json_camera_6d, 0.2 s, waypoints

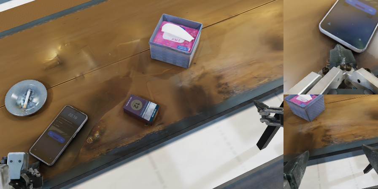R 308 6 802, -23 -32 92, 95 -29 13, 85. L -279 186 910, 5 -20 98, 100 -2 -5, 0. Camera 868, -5 -52 -85
{"right": {"position": [0.308, 0.006, 0.802], "rotation": [-0.229, -0.901, -0.370, 0.947, -0.294, 0.131], "gripper": 0.085}, "left": {"position": [-0.279, 0.186, 0.910], "rotation": [-0.026, -0.979, -0.203, 0.999, -0.016, -0.050], "gripper": 0.000}}

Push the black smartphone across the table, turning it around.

{"right": {"position": [0.308, 0.006, 0.802], "rotation": [-0.228, -0.901, -0.370, 0.947, -0.294, 0.131], "gripper": 0.086}, "left": {"position": [-0.274, 0.176, 0.914], "rotation": [-0.026, -0.978, -0.208, 0.999, -0.016, -0.050], "gripper": 0.000}}
